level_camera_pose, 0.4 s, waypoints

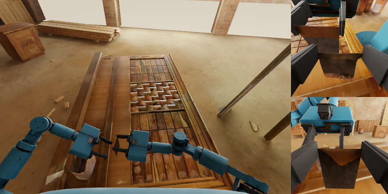R -138 636 355, -99 1 13, 13 -1 99, 61. L -184 654 328, 84 53 -11, -13 0 -99, 65. Base. Camera 891, 0 68 74, 100 -1 0
R466659339401501513513499599061 L454663332584553489487500401065 B500500500

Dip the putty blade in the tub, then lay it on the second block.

R471663337401506511511499599049 L457666331583554486480505402052
